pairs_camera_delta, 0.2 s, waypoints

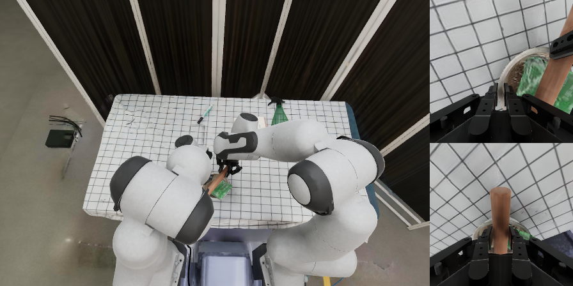R 43 133 1135, -26 71 66, 78 55 -29, 26. L -56 178 1151, 17 56 81, 92 21 -34, 10. Camera 1150, 1 -49 -87

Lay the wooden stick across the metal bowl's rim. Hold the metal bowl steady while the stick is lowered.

R: position x=-5 y=+7 z=+7 rotation rx=-0.6 ry=+0.9 rz=+0.3 grip=-25 | L: position x=-4 y=-1 z=+3 rotation rx=+0.3 ry=-1.4 rz=+0.8 grip=-10
